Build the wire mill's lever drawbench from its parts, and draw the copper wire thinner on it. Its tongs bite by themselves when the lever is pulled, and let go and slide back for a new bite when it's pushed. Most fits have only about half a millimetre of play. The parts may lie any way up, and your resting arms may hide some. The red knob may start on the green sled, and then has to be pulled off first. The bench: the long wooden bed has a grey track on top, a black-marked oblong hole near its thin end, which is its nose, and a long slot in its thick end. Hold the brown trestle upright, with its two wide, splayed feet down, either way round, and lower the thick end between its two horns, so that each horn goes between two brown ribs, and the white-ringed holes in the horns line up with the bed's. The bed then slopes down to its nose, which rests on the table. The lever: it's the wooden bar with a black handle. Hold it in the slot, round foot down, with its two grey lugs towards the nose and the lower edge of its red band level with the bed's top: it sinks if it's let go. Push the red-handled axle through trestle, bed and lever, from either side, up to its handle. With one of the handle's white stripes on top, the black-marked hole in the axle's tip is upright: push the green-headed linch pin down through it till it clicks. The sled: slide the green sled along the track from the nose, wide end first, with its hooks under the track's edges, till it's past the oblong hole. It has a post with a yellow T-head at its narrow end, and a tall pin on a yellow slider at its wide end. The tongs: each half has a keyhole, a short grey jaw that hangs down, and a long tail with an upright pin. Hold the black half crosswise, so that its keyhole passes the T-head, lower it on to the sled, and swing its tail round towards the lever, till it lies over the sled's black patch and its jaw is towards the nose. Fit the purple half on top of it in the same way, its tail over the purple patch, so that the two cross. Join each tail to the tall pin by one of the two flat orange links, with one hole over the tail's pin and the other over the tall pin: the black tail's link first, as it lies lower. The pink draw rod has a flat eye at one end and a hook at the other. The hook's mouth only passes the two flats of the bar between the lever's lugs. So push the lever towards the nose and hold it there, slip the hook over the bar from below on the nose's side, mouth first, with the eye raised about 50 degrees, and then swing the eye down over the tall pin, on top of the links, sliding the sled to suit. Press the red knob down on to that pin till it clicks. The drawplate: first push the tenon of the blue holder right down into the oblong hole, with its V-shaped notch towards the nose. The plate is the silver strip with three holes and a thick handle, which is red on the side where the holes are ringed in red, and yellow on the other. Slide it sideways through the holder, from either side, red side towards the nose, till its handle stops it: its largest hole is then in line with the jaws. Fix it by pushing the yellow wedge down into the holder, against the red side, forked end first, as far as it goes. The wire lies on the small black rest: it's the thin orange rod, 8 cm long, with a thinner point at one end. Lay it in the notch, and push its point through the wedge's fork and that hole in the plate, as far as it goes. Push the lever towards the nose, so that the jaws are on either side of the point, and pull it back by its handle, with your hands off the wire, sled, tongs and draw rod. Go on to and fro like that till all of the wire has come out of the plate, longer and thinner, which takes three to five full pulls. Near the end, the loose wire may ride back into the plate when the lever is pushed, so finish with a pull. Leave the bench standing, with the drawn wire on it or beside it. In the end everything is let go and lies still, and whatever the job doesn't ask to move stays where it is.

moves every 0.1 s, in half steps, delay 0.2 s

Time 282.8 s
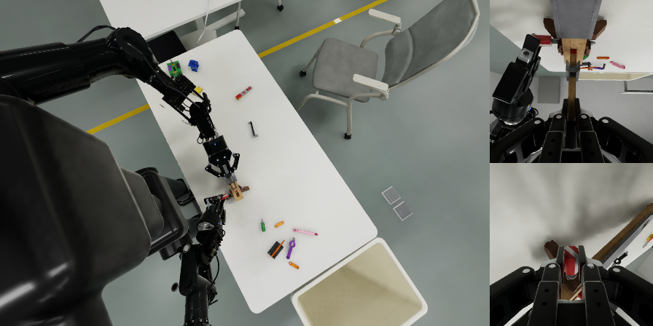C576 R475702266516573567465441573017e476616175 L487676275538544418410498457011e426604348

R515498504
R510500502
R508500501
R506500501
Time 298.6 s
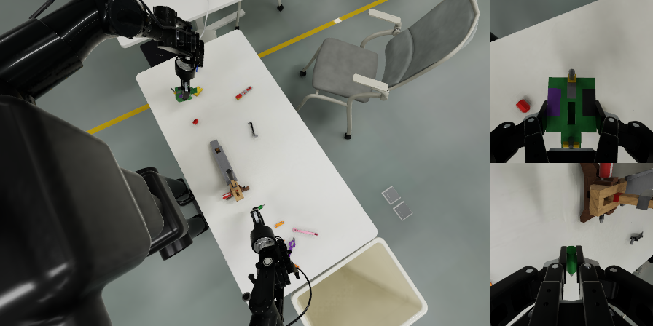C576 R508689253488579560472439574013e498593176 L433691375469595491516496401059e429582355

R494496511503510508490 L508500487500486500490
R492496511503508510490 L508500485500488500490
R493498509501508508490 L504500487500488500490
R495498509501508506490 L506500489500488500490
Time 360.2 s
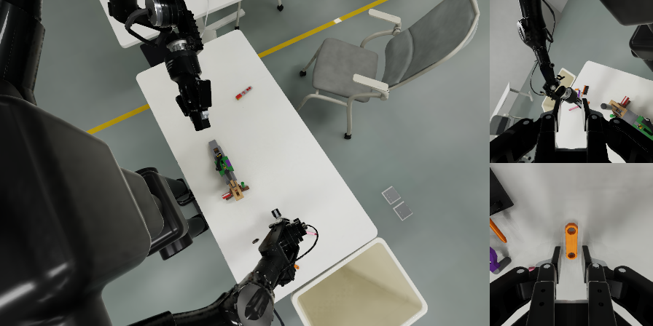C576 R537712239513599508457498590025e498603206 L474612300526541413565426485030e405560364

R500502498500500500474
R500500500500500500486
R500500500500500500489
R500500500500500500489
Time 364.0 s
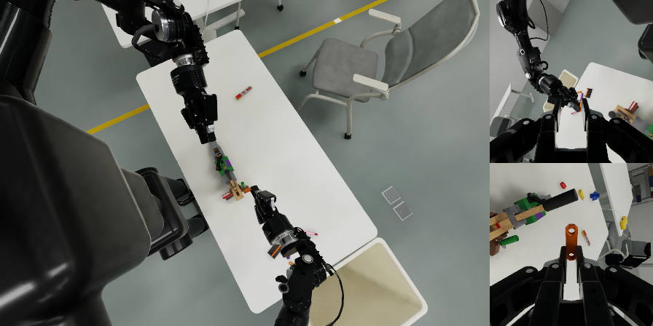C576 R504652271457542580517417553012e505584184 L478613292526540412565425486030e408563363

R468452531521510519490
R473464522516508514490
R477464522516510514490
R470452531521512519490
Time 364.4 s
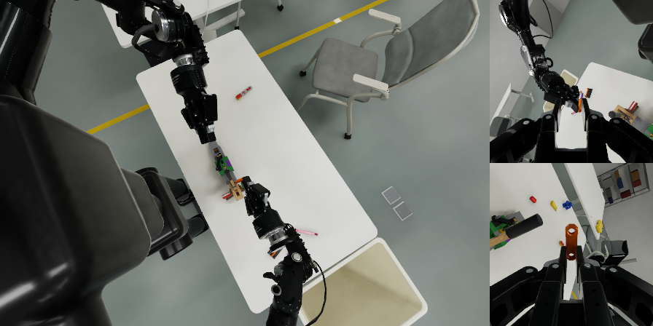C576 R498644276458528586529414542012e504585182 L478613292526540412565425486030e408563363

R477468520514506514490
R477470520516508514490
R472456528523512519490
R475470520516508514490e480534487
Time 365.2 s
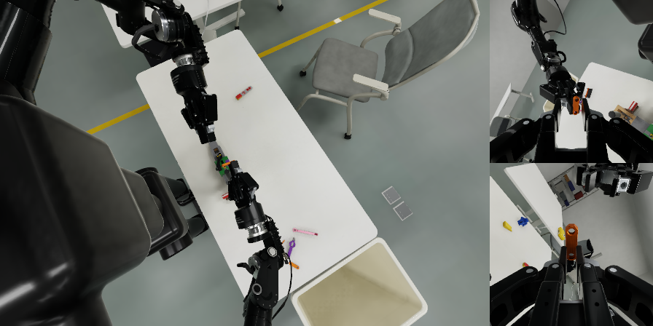C576 R489629285469496595551415513012e499594179 L478613292526540412565425486030e408563363

R488478514516508512490e467546493
R486482512514506510490e462548492
R489490508512508510490
R491494505507504507490
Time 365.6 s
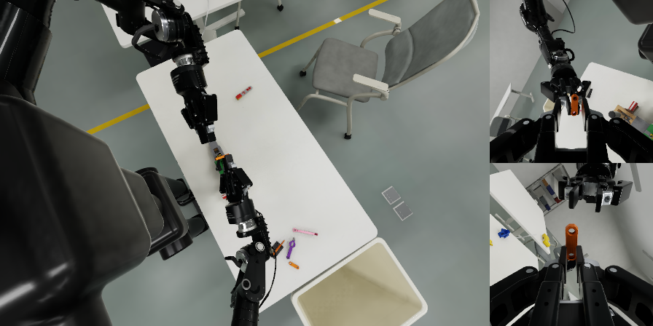C576 R486625288475483595559419501012e495600178 L478613292526540412565425486030e408563363

R495490505507504507490
R497486507511506508490e465536495
R493488507514508510490e453546497
R493494505512510512490
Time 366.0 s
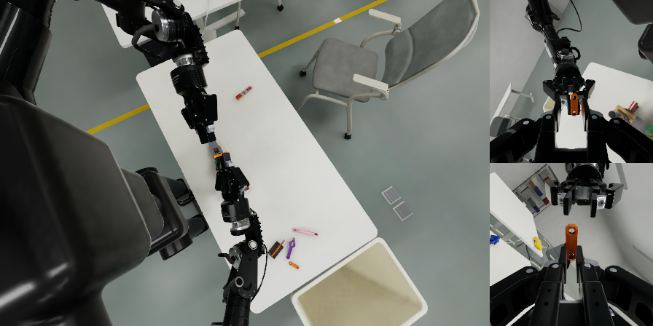C576 R485623289479477595562422495012e492604178 L478613292526540412565425486030e408563363

R495494505507506509490
R499496504
Re486512498
Re486510498
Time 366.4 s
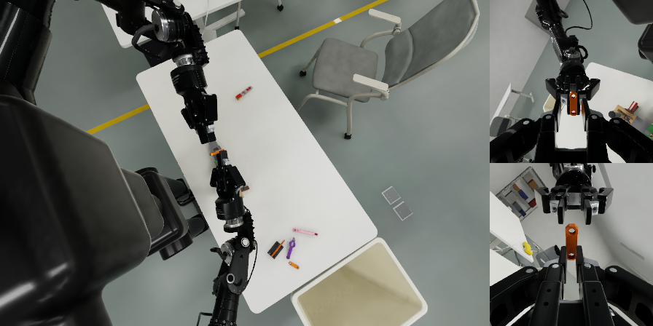C576 R483621290485469594567427486012e485611178 L478613292526540412565425486030e408563363

hold
hold
hold
hold
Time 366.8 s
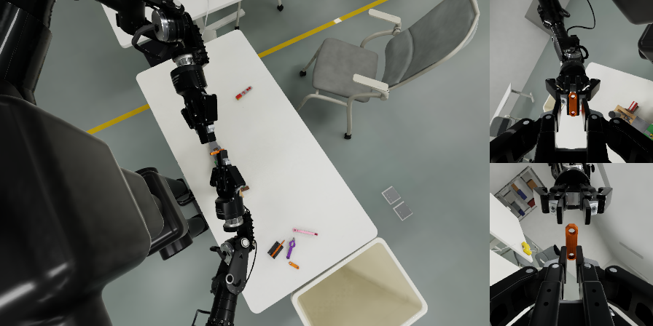C576 R484621290486468594567427486012e483613178 L478613292526540412565425486030e408563363

L499502496502502500495
L500504490502502500495
L502504486
L502502484
L502504484502500498500
L502506486
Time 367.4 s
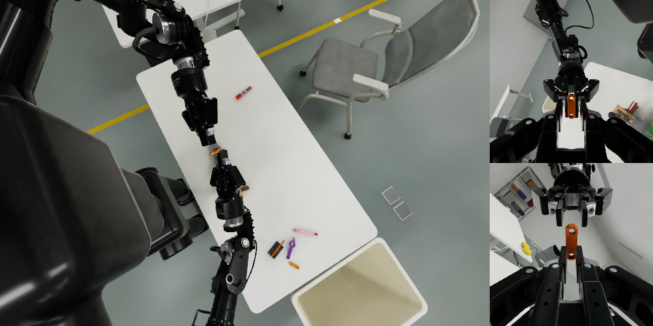C576 R484621290486468594567427486012e483613178 L478614290526541413565425484026e409563363

L502504486
L504504485
L504504485
L504506485
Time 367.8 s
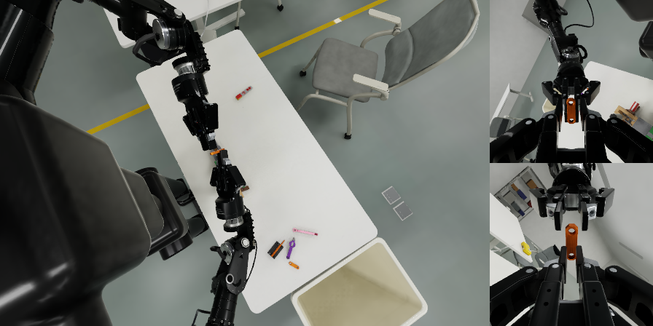C576 R484621290486468594567427486012e483613178 L478615288527542413564425484026e410564363

L504504487
L503504491
L501502496e498510502
Le496510503
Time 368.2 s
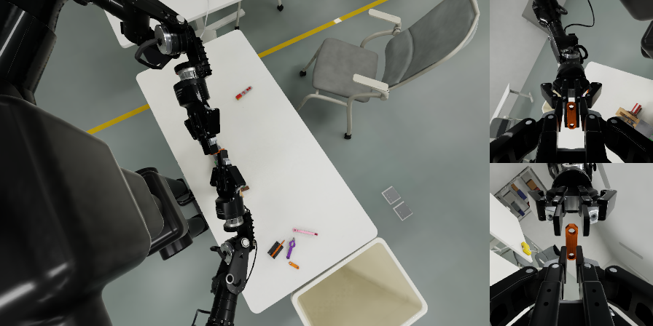C576 R484621290486468594567427486012e483613178 L479617285526541413564425484026e412565363

hold
hold
L502500500502498500475
L502500500502498500475
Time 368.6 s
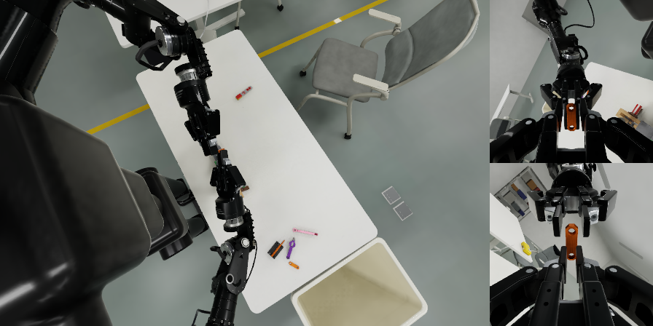C576 R484621290486468594567427486012e483613178 L479617285526541413564425484026e412566363

L500498500500500500486
L500498500500500500489
L500498498500500500489
L500500498500500500489
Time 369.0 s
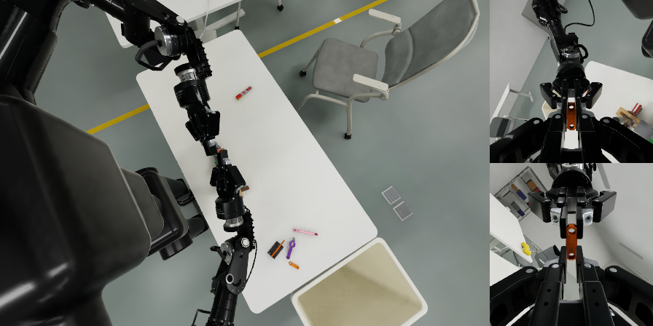C576 R484621290486468594567427486012e483613178 L479617285527542413564425484013e412566363

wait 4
R502500500500500500514
R500500500500500500513
R500500500500500500510
hold
hold
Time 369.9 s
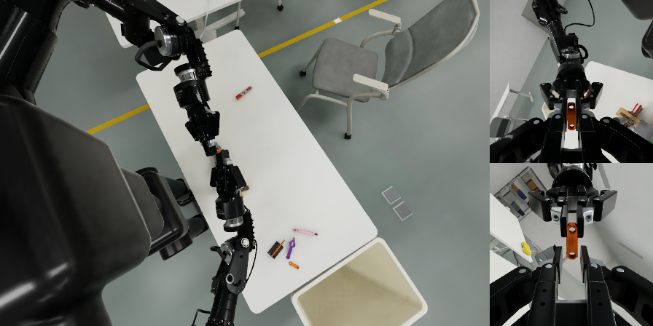C576 R484621290486468594567427486023e483613178 L479617285527542413564425484013e412566363

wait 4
R503504481
R505510465
R512516458491502505500 L500504502506502499490
R516518459481504511500e489478451 L498510502512502498490
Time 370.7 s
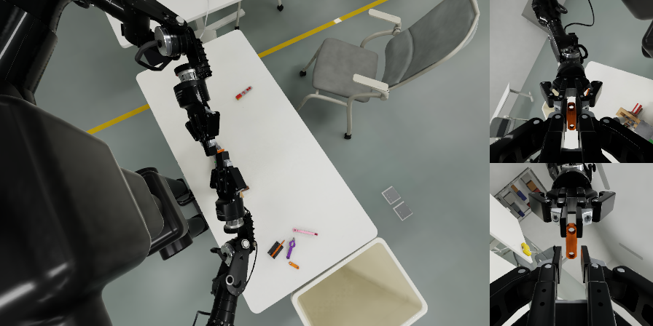C576 R484621289485468594567427486024e483612177 L479617285527542413564425484013e412566363

R521524450474504516500e493462440 L499518504519504495490
R528528441469504521500 L495526505525508492490
R531534437468504519500 L493536505527508492490
R533534438472506514500 L492542503527508494490
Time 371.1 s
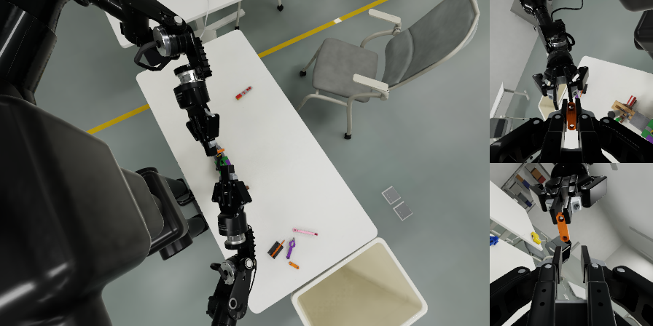C576 R488625280490480597574433493024e482606167 L479620285526550417562426475013e412565363

R525528454479504511500 L492532503520508497490
R523530454481504511500 L492532503518508497490
R529534449480506513500 L493544507522508497490
R531534449480506513500 L493544505522508497490
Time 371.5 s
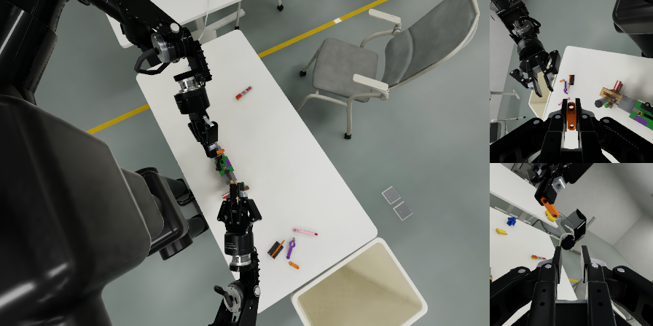C576 R494631270495495600580440501024e484597160 L478627286524561425558429461013e414564362

R531536449480506513500 L492542503520508497490
R535538448480508513500 L491546505520510497490
R536540446479508511500 L489550506522510497490
R521524466487504506500 L492532501512506498490
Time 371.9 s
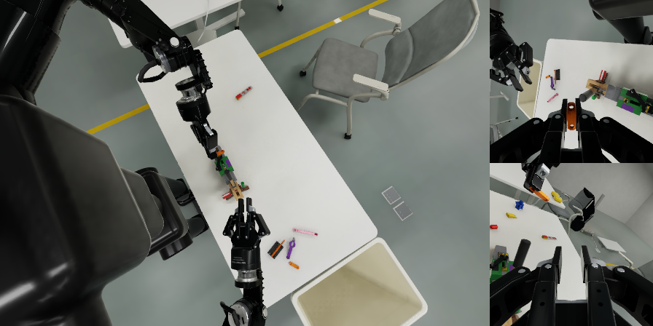C576 R500639260500510600587451505024e485589156 L476637288522573435553435446013e417564361

R523526466487506506500 L492532499510506500490e521494491
R530536457485508510500 L493546507518508499490e528494488
R537544448482510513500 L495550507522510497490
R524526468489506508500 L496530503512506498490
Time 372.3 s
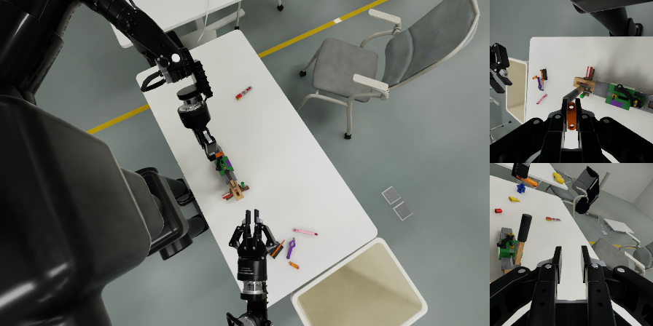C576 R505644253502519598590457506024e485585154 L474645289520578441550440438013e420565360

R524528468489506506500 L492534501512508500490
R530538459485508510500 L493548505518510499490
R537546450481510511500 L490556503520510501490
R524528468489506506500 L494534501512506500490e530496481
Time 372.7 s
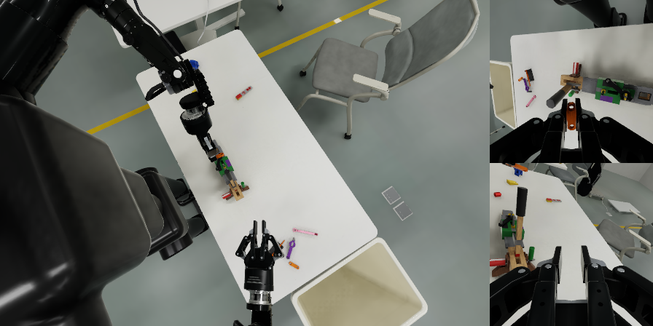C576 R511652244506530595594466504024e486584154 L473654290518585451545449427012e425566358

R524530468489508506500 L494532501510506500490e529494479
R531540461485510510500e494510499 L501538504516510500490
R534550454482512513500e494514501 L496546503518512499490
R520532473489508508500 L496530501512506500490
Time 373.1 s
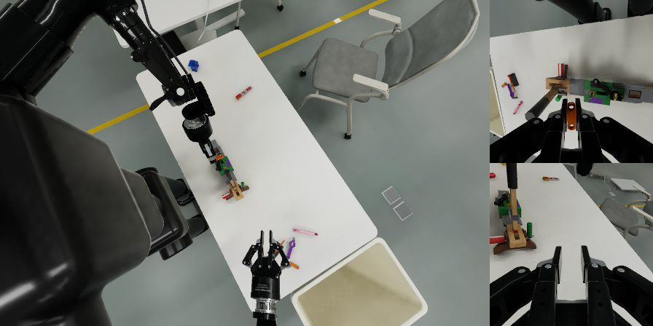C576 R517659236510540591596472502024e486583154 L472663291515590459541457420012e431567354

R518534473491508507500 L494528499510506500490
R529544465487512510500 L498532502512508500490e534498471
R534552458483514511500 L496538501514508502490e539498464
R521530477489508508500 L502520500510506500490
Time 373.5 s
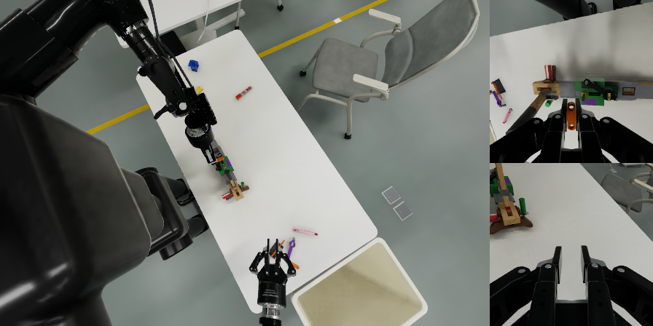C576 R522666230513547587597477498024e485585155 L471669292513593466537464414012e435569351

R519534477489508508500 L500518498508506501490
R528546470485512510500 L500524502510506500490
R533554463483516511500 L500528500512508500490e529500465
R532554469483516511500 L498526500510506500490e531498463
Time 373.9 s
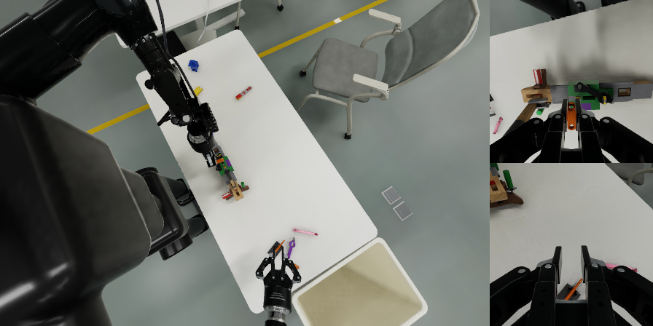C576 R528674223516557581598484492024e486587156 L471675292511596473533471410012e441570346

R530558469483518511500 L502518498510508500490
R527550476485516508500 L502516498508506501490
R523548480485516508500 L502514498508504501490
R522546485485516508500 L500512500506502501490
